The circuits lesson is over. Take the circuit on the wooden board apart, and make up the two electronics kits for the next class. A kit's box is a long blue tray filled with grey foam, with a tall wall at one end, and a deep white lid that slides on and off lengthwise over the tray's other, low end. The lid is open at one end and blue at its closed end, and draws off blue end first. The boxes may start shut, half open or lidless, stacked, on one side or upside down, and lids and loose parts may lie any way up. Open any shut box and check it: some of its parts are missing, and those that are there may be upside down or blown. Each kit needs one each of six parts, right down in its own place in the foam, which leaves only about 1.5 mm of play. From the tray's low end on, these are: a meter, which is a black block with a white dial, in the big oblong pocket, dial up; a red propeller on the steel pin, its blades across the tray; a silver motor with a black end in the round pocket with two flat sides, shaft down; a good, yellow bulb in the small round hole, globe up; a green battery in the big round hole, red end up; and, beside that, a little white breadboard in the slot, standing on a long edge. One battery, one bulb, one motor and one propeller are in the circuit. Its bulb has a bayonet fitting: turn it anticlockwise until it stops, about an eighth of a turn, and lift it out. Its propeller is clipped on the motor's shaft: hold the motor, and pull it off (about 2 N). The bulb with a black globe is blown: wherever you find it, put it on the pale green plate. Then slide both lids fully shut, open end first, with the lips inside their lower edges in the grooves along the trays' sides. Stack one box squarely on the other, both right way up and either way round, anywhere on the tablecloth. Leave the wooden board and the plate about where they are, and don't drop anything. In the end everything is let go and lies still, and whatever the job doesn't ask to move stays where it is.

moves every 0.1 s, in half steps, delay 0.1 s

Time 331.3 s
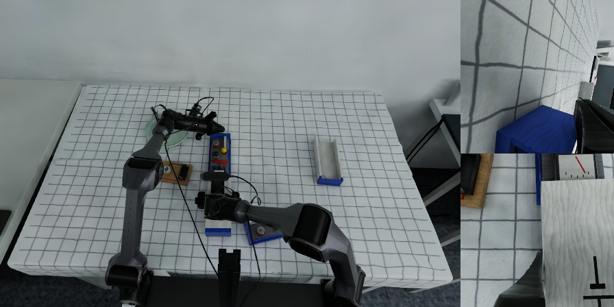C557 R495724354498589546600502501082 L497712426585549520547413515000

R495510504 L502506495
R498508510 L502506495
R499506516 L500508496
R499504522 L500506496
R500502524501500502490 L501506497
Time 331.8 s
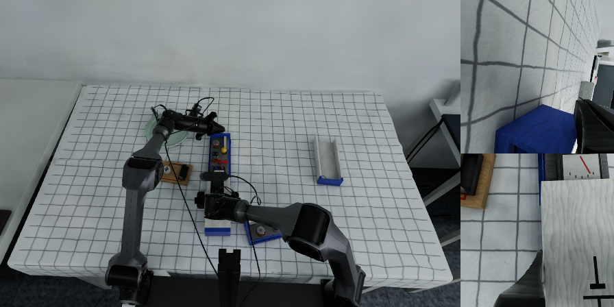C557 R494725355497589546600503501082 L497712426585549520547413514000

R500502524 L501506497
R499500522 L501506497
R500500524 L501506497
R500498524 L501506497
R499498518 L501504497
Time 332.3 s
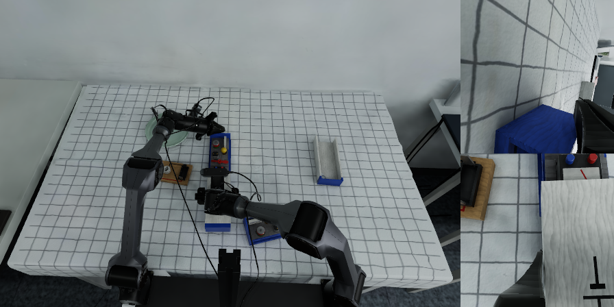C557 R494725359497588547600502501082 L497712426585549520547413514000

R499498512 L501504497
R499498507 L499504498
R498500505 L499504498
R498500505 L501504497
R498500505 L501504497
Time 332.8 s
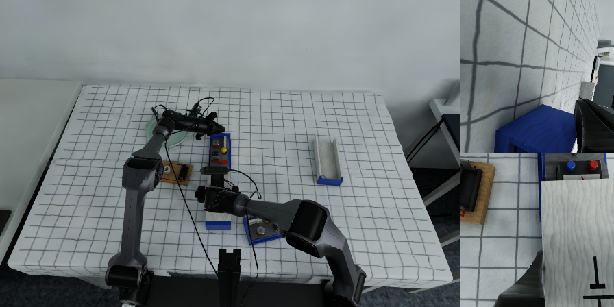C557 R494725360497588547600502501082 L497712426585549520547413514000

R497500503
R499500503
hold
hold
hold
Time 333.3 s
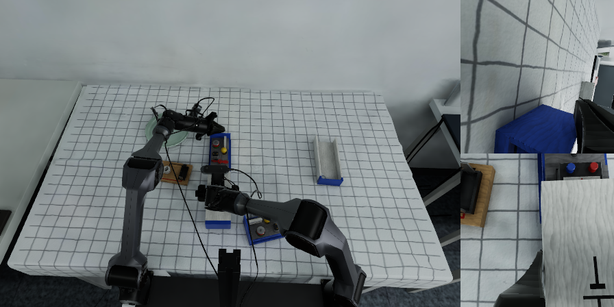C557 R494725361497588547600503501082 L497712426585549520547413514000

hold
R498498510
R499498518
R500498529
R500498533
R498498538
R499498540
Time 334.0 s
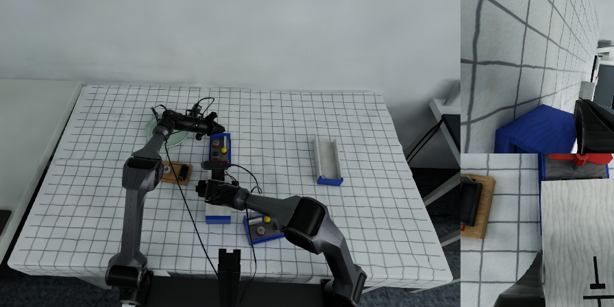C557 R494725366496589546600503501082 L497712426585549520547413514000

R500498542
R500498544
R500498544502500499490
R500498544
R502498547
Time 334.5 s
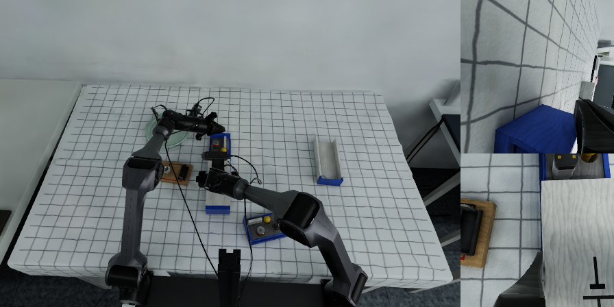C557 R494725375496588546600504501082 L497712426585549520547413514000

R501498550
R502498556
R502498561
R501496564
R500496562
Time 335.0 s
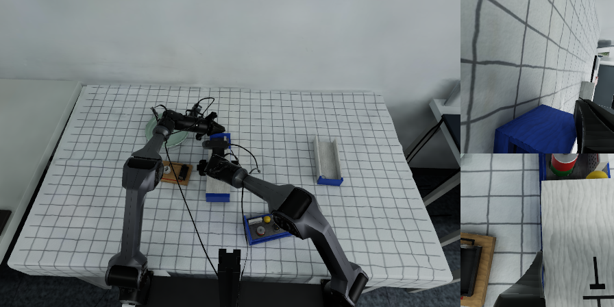C557 R494725388496588547600504500082 L497712426585549520547413514000

R501498539
R500498533
R501498530502498499490
R500498533
R500498524
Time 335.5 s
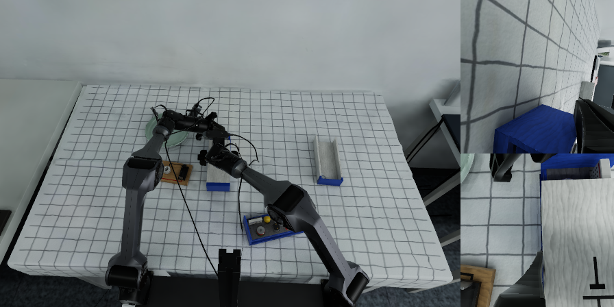C557 R494725396496588547600504501082 L497712426585549520547413514000

R498498521
R499498518
R499498518
R499498516
R500498513
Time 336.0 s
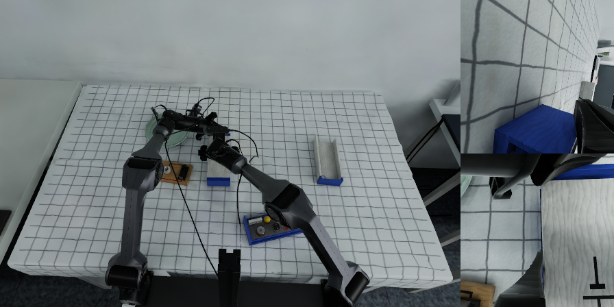C557 R494725401496588547600504501082 L497712426585549520547413514000

R500498513
R498498510
R498500505
hold
hold
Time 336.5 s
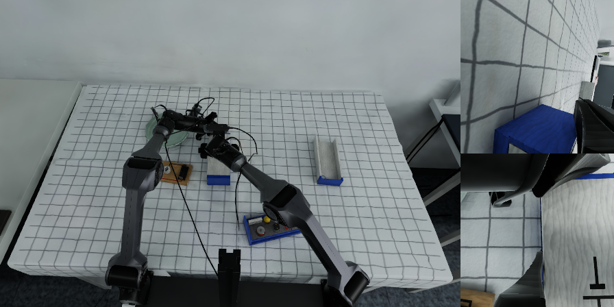C557 R494725403496588547600504501082 L497712426585549520547413514000

hold
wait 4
L499494512
L498486521
L499464527
L497442532
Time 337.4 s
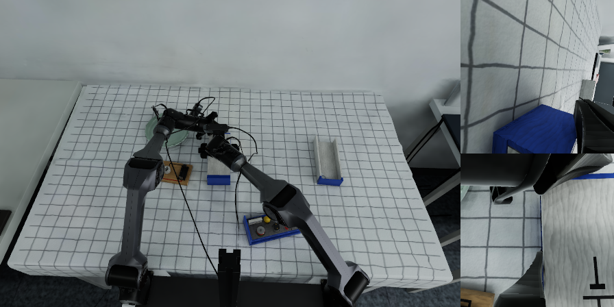C557 R494725403496588547600503502082 L498712427585550517548414514000

L485434529504492500500
L473426523511492499500
R500498500500502500516 L458414524516490501500
R499498498500502500516 L447398524521488503500
R501500497500502500510 L429386524526484508500
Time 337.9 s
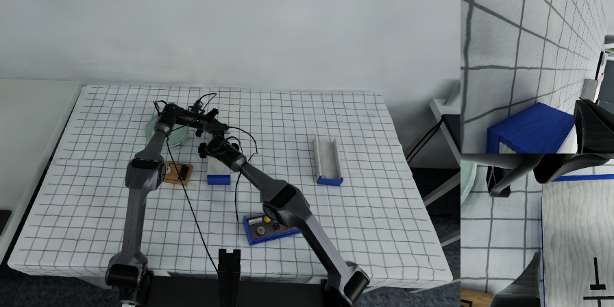C557 R493725403495588547600504502091 L497709427583554516552416515000

R505502496 L421382523528482509500
R505502496 L425390524530482508500
R505502496 L426392521533482509540
R505500496 L423392516534482511540
R505500496 L419390511535482515540
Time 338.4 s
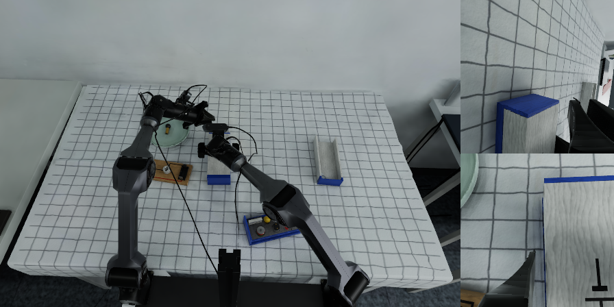C557 R493725403495588547600504502096 L486696426577559525559419509022

R504498498 L433404513531484510538
R502486495 L433406507531484510525
R502476490 L430406497532486512510
R502470486 L420400489535486515500
R501478488 L435410497531486510500
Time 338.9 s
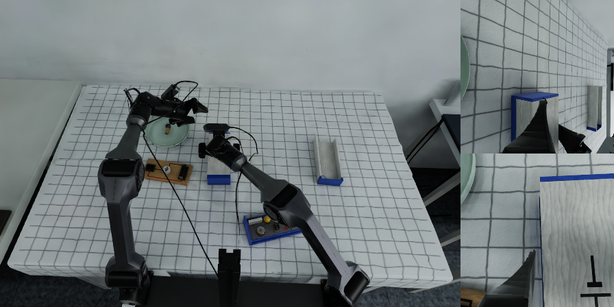C557 R494723403496588547600504501096 L475685420569563536567426500069

R501476484 L434412491531486510500
R499474478 L434416480531488514500
R499468474 L425412471534488517500
R498474481 L440420484530490513500
R509474487497500499500 L441426477530492513500
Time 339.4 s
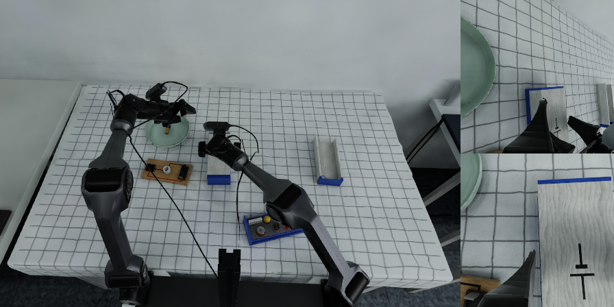C557 R494718400496588547600504501096 L466678413563565543574433493069

R524472489497500497500 L439430464531492514500
R533468489496500495500 L434430451533492520500
R523476492 L445432471531492514500
R539484504494500496500 L449440466529494515500
R558490511491500495500 L449448455530496517500
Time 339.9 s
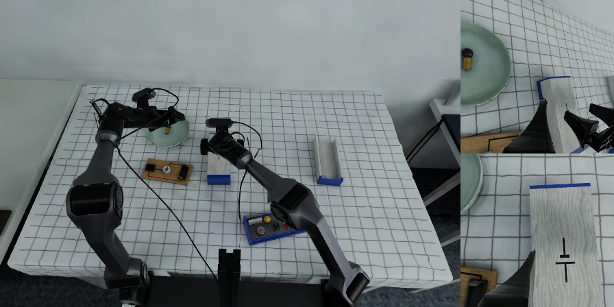C557 R498712398497588547600503501096 L459673401556567549581444484069

R573490515489500494500 L446450441531498519500
R556490512492500497500 L456448461529496515500
R558492511492500497500 L461454459528496513500
R565496512492500497500 L464462451527498516500
R573498515489498496500 L461466439529500520500
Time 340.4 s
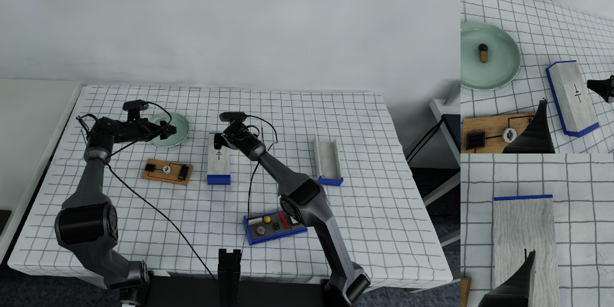C557 R512710401501591542600500499096 L454673386551568552586456474069

R555498514492498497500 L468462460526498514500
R557498513493498499500 L472468458526500512500
R564500510493500499500 L477476449526502514500
R573502510490500498500 L478482438527504516500
R554500512 L483476457525500511500
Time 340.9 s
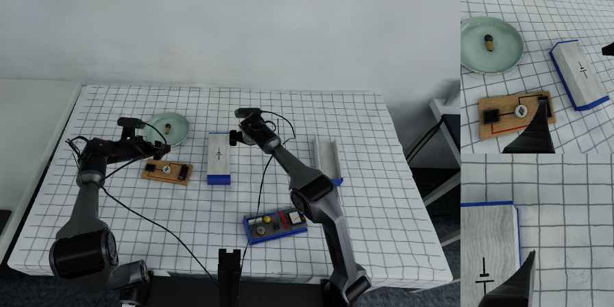C557 R524710404503593537600498498096 L451675373548569554588467465069

R556500512494498501500 L488480459525502511500
R561502507494498501500 L493488451525504511500
R570502508494498501500 L497496440526508514500
R555502510 L494488459523504511500
R555502510496498502500 L499490461524506509500
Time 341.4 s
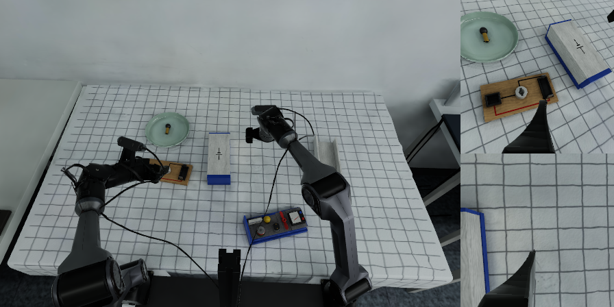C557 R539710406505594533600496497096 L451680359546569556586479454069

R561502507495498503500 L503498454525508511500
R571502507495498503500 L508506446526510512500
R554502508 L504496465522506510500
R555502505497498503500 L501492478521502508500
R561504503495498504500 L499492483521500508500
